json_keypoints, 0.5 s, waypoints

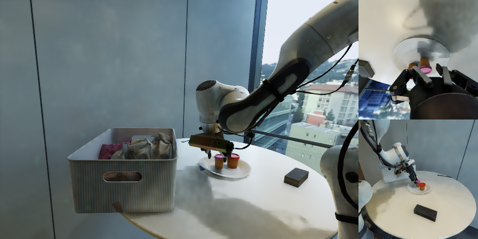R 466 -131 53, 14 -45 -88, 95 30 0, 64. Camera 35 477 339, 74 -65 -16, -66 -75 3
{"arm": {"points": [449.0, -77.3, 159.2, 425.6, -143.4, 53.2, 505.5, -117.9, 52.9]}}

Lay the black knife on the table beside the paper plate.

{"arm": {"points": [446.4, -70.0, 181.7, 423.6, -135.7, 75.3, 503.6, -110.0, 75.4]}}
